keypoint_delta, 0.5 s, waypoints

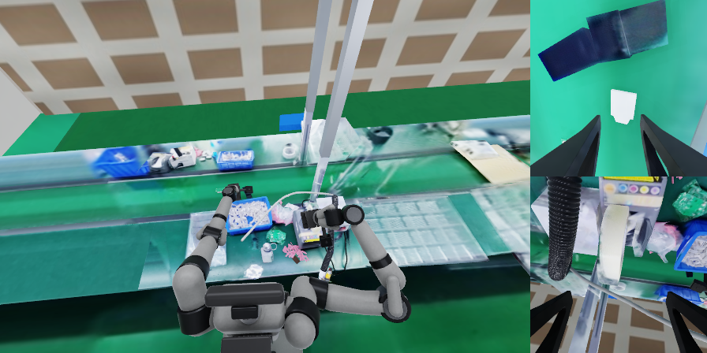R 194 848 465, 5 86 51, -98 13 -13, 89. L -204 1131 764, 3 96 29, 12 28 -95, 38. Camera 1160, -2 78 63, 100 3 0

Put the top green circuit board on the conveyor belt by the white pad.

R500500500495501499504500500 L513476500501501491506500501
